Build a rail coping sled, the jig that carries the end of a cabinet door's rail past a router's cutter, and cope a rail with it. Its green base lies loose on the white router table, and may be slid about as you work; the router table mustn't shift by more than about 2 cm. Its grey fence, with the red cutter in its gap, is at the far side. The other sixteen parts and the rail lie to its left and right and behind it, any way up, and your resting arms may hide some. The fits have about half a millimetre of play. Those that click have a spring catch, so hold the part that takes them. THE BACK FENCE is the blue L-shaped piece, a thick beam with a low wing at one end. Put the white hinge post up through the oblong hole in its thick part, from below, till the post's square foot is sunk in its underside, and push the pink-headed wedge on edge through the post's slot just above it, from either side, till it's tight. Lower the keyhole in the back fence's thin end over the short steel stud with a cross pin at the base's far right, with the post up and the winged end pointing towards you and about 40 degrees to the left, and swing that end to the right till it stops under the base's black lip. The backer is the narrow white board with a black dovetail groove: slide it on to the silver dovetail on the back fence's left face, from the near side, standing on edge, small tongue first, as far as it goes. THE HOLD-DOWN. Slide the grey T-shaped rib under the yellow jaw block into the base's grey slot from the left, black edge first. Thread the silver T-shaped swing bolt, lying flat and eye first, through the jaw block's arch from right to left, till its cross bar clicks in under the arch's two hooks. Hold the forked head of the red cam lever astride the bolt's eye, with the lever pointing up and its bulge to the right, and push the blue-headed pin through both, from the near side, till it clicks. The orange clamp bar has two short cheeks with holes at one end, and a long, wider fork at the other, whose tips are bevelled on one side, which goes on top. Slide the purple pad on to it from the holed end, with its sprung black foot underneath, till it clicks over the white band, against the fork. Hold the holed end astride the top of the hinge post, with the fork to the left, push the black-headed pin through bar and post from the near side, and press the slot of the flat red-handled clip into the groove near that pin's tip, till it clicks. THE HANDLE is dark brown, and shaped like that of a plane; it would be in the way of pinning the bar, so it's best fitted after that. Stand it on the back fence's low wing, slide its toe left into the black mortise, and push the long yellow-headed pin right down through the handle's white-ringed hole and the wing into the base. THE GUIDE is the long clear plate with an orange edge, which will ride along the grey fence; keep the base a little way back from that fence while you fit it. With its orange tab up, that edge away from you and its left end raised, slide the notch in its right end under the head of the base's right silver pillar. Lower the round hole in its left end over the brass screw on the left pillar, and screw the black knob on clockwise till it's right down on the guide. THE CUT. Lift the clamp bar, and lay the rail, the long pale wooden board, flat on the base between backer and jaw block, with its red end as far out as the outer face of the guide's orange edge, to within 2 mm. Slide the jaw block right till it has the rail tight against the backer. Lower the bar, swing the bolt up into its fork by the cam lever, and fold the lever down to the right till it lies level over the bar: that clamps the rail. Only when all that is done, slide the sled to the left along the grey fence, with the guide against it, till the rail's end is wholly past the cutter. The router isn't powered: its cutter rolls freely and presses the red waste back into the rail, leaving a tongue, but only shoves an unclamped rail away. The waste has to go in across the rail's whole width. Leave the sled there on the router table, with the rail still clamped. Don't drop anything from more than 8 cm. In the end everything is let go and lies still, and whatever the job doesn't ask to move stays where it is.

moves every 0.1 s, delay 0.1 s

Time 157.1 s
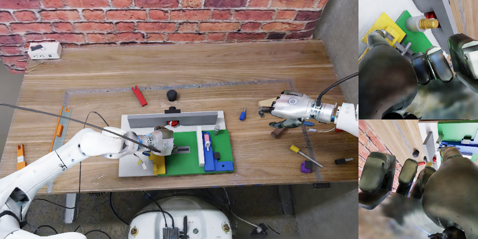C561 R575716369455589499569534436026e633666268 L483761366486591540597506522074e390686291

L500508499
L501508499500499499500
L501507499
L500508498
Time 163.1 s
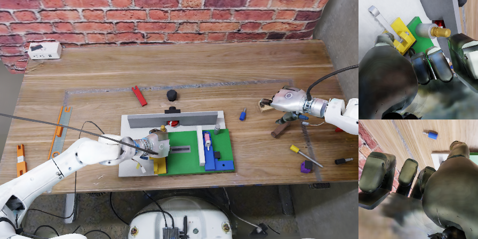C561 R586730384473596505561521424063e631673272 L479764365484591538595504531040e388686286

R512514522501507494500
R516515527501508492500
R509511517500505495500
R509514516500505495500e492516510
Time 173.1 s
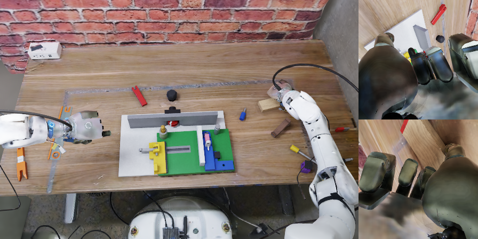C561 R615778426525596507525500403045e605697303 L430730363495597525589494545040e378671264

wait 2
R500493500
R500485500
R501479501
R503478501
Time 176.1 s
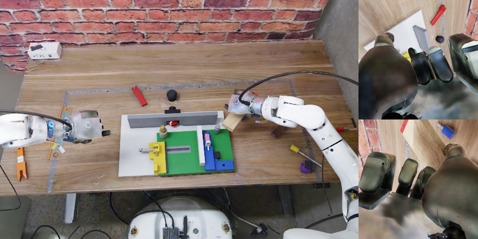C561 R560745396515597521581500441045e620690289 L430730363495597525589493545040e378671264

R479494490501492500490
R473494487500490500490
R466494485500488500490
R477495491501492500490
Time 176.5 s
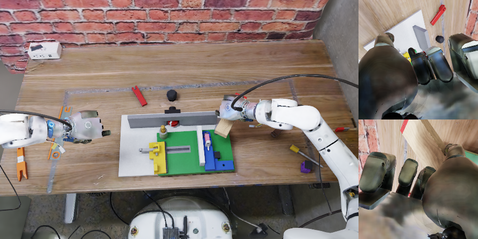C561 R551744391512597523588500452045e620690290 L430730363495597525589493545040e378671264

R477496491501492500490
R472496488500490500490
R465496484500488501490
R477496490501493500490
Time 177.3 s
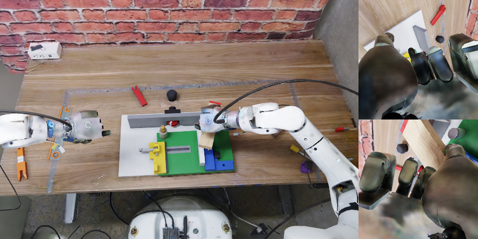C561 R530743380506596526597500476045e615693295 L430730363495597525589493545040e378671264

R477500491500492500490
R473503488501490500490
R466504484500488501490
R478502489500492501490
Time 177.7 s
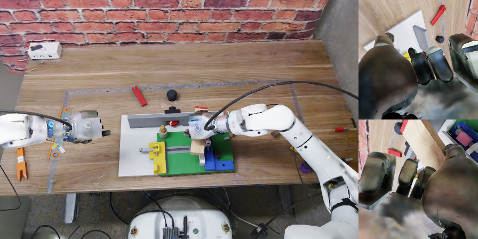C561 R520744374503596526599500489045e611695298 L430730363495597525589493545040e378671264

R480508491500494500490
R478516490501492500490
R472518486500490501490
R483512491499494500490
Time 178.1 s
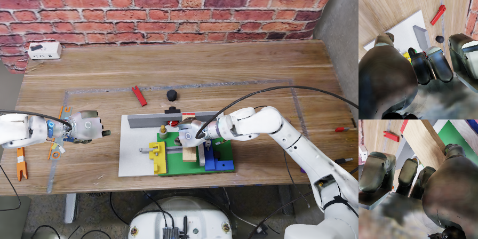C561 R510748370499596527600501500045e607698300 L430730363495597525589493545040e378671264

R493514496
R498516501
R499518499
R498515498e501501497
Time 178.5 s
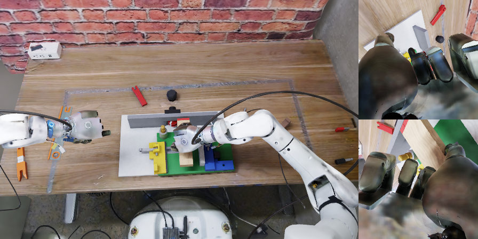C561 R508755368499596527600500504045e605700300 L430730363495597525589493545040e378671264

R499511499e502500498
R500509500
R500507501
R500508500
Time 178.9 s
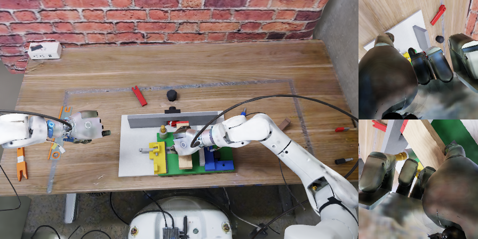C561 R507759368499596527600500504045e605701300 L430730363495597525589493545040e378671264

R499507500
R499507499
R499504500
hold
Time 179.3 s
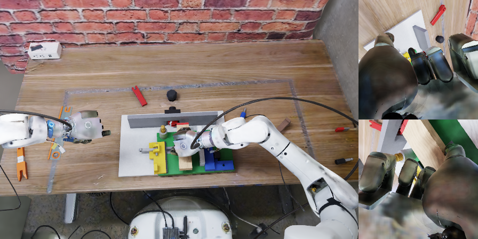C561 R507762368499596527600500504045e605702299 L430730363495597525589493545040e378671264

hold
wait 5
R500503500
R500506500
R500505499
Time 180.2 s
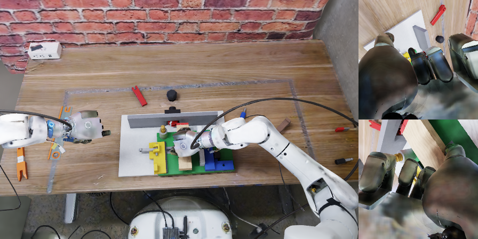C561 R507763368498596527600501504045e605702299 L430730363495597525589493545040e378671264

R499506499499499500490
R499507500
R501505500
R501504499
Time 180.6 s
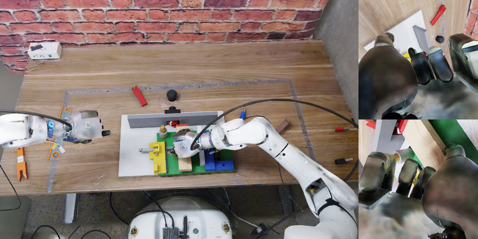C561 R507765368498597526600501505045e604702299 L430730363495597525589493545040e378671264

R500506500
R500506499
R500506499
R500507499
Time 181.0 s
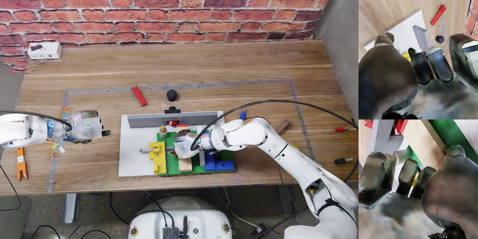C561 R507767368498597526600501505045e604703298 L430730363495597525589493545040e378671264

R500506499
R500503498
hold
hold
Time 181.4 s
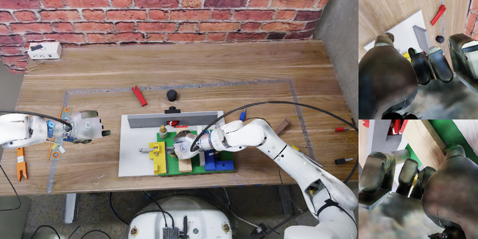C561 R507768368498597526600501505045e604703298 L430730363495597525589493545040e378671264

hold
R500502499
R500503499
R500504499
R501504499
R501503499
hold
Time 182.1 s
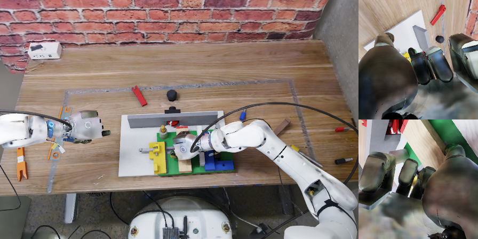C561 R507769368498597526600501505045e604703298 L430730363495597525589493545040e378671264

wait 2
R501501500500500500514
R501501500500500500514
R500500500500500500511
hold
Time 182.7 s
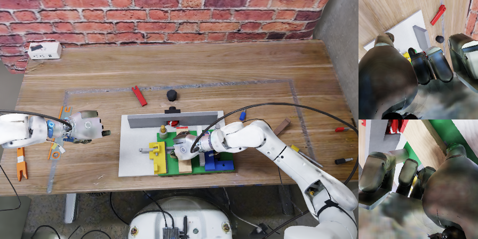C561 R507769368498597526600501505051e604703298 L430730363495597525589493545040e378671264

hold
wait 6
R500493500
R500486500
R501480502
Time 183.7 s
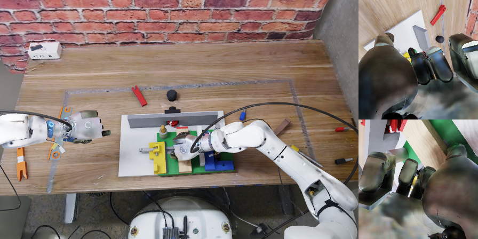C561 R507768367498597525600501505052e604703298 L430730363495597525589493545040e378671264

R502479504
R501479503
R500479503
R516476503496505502500
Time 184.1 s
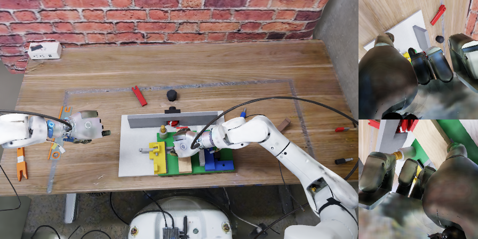C561 R507761367498597525600501505052e606701299 L430730363495597525589493545040e378671264

R532473504492511504500
R542473509491514505500
R541475507490514505500
R539478506491513505500
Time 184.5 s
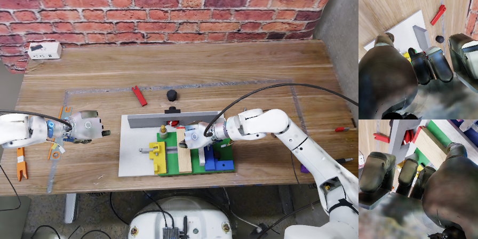C561 R518751368494599513599507491052e612696297 L430730363495597525589493545040e378671264

R537481505493512505500
R529487504495509504500
R528487503495508504500
R530484502494509505500
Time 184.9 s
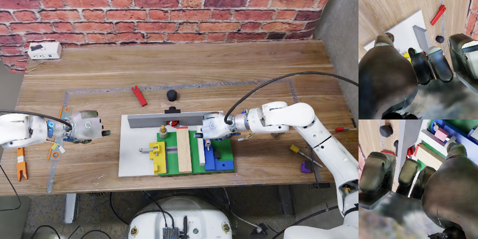C561 R530743369489599504596512476052e619689292 L430730363495597525589493545040e378671264

R530485503495509504500
R535482503494511506500
R541477502493513508500
R548474504494514509500
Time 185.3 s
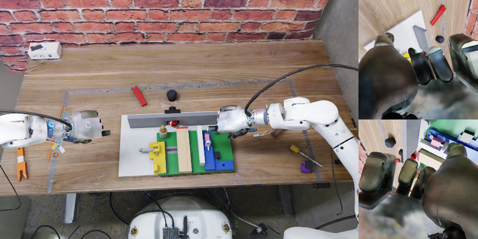C561 R542736369480598496591517462052e625682286 L430730363495597525589493545040e378671264

R547473503495513509500
R548474502497512509500e510483475
R548473501498512509500e507487475
R537480500499509508500
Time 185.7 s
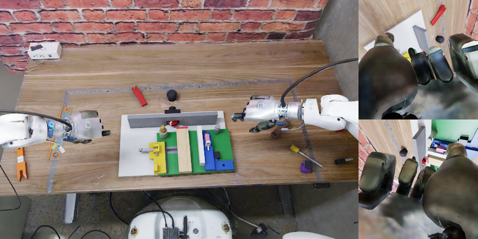C561 R560724370466594494580525445052e630672278 L430730363495597525589493545040e378671264

R525488501500506505500
R516493500500504503500
R513494500500503502500e498516494
R510494500500502502500e497524496
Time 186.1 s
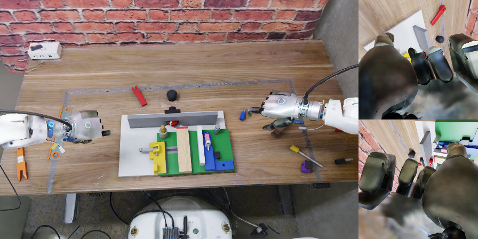C561 R570720371460591496573530439052e632670272 L430730363495597525589493545040e378671264

R507493502501502503500
R507493502501502502500
R507495501501502502500
R507496500500502502500e497516498
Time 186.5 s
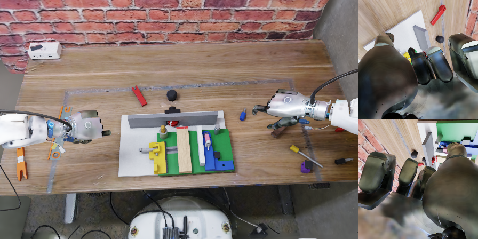C561 R573718371457590497571532437052e631675271 L430730363495597525589493545040e378671264

R506496500e496518499
R503496502
R501495503
R500498501
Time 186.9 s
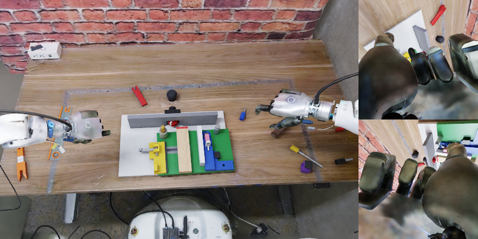C561 R575717371456590497570533436052e630679271 L430730363495597525589493545040e378671264

hold
hold
hold
L511507500499497493460
L521513499498494486460
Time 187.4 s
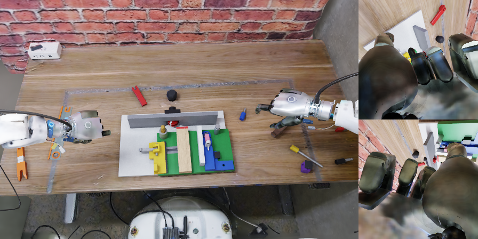C561 R575717371456590498570533436052e630679271 L431730363496597525589492546026e378673264

L525519497497492483490e509543486
L524520497497491483500e512546484
L525519498498491482500
L525518498498492483500
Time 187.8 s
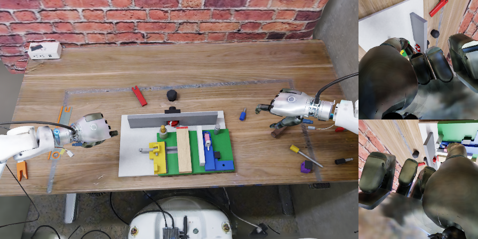C561 R575716371456590498570533436052e630679271 L440737364515596524579474555000e381687259

L525519497497492483500
L525519497497492483500
L525521497497492483500
L526520496497492483500
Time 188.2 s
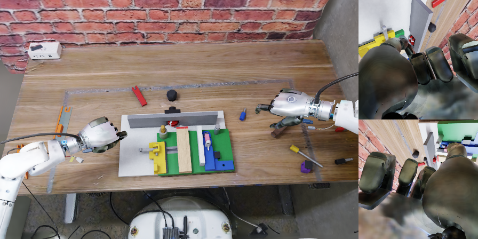C561 R575716371456590498570533436052e630679271 L450743364535590525564458564000e387699253

L526520496497492483500
L526520496497492483500
L526520497497492483500
L526520497497492483500
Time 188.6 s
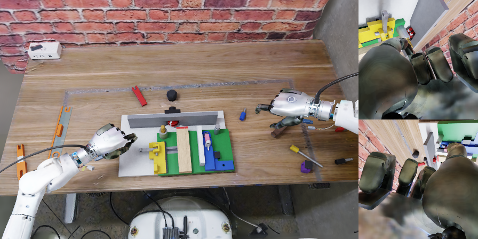C561 R575716371456590498570533436052e630679271 L460750364552580528545446571000e396710247

L524519497497493485500
L521517497497494487500
L517513498498495489500
L509508498498497494500
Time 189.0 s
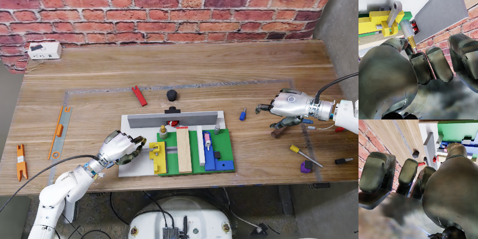C561 R575716371456590498570533436052e630679271 L469756364565569532526440576000e404718244

L507507498498497495500
L507506500499497495500
L509508498499498495500
L507506499499498496500
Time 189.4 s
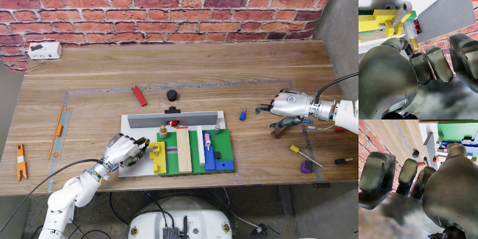C561 R575716371456590498570533436052e630679271 L472758364569564534519439577000e409721242

L506505500499498496500
L507505499500498496500
L507506499499497496500
L505504499499498497500
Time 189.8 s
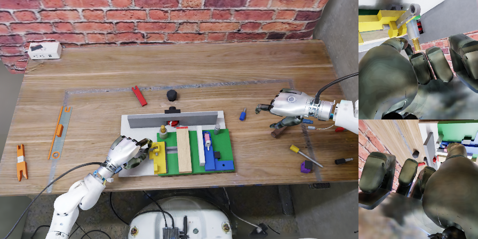C561 R575716371456590498570533436052e630679271 L474760364571561536513439578000e411722242

L502503499
hold
hold
hold
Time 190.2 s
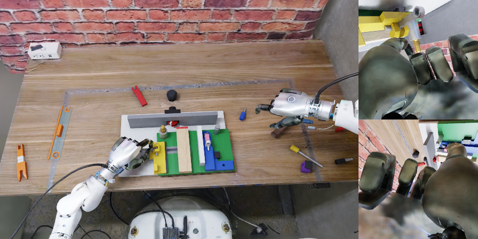C561 R575716371456590498570533436052e630679271 L475761364572559536511439579000e413723241

hold
L500503500
L500506500
L500506500
L501506499
L501507500
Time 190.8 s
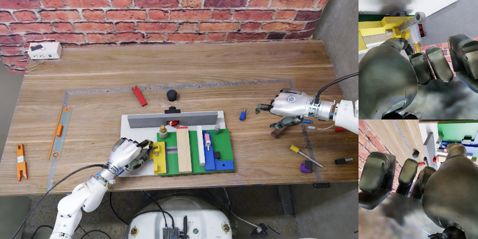C561 R575716371456590498570533436052e630679271 L475763364572559536511439578000e413723242

L501506500
L500506500
L500506500
L501506499
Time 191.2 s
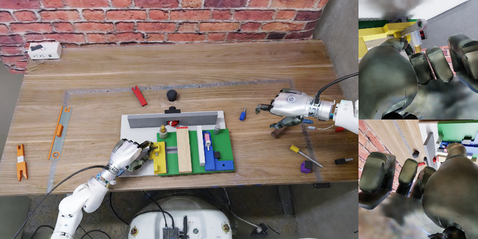C561 R575716371456590498570533436052e630679271 L475765364572559536511439578000e413724243

L501506499
L501507500
L501506500
L504503500
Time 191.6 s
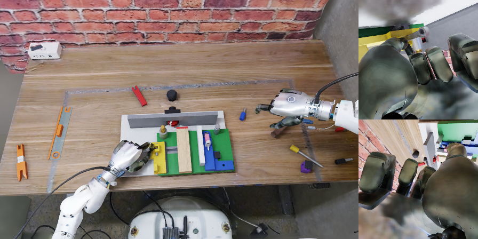C561 R575716371456590498570533436052e630679271 L475768364572559536511439578000e414724244

L507502500
L506502499
L507502499
L508501500
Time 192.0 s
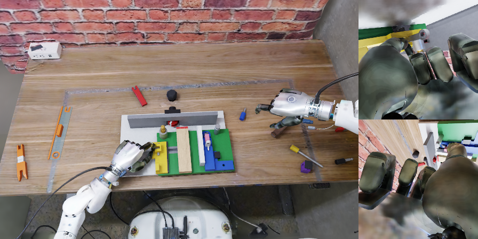C561 R575716371456590498570533436052e630679271 L477768364572559537511439578000e415724244

L508501499
L507501499
L508501499
L507501499
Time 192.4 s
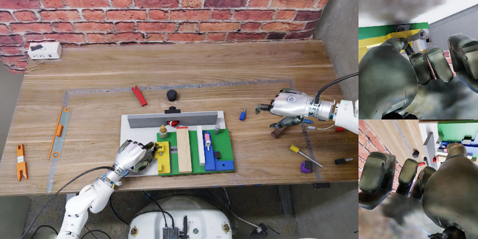C561 R575716371456590498570533436052e630679271 L479768364572559537510439578000e416725244

L508502499
L508502499
L508502499
L508502499
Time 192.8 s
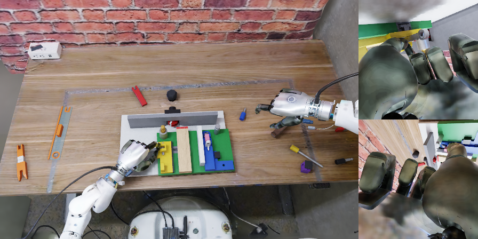C561 R575716371456590498570533436052e630679271 L482768364572559537510439578000e417726244

L508502499
L507502498
L508502498
L508502499
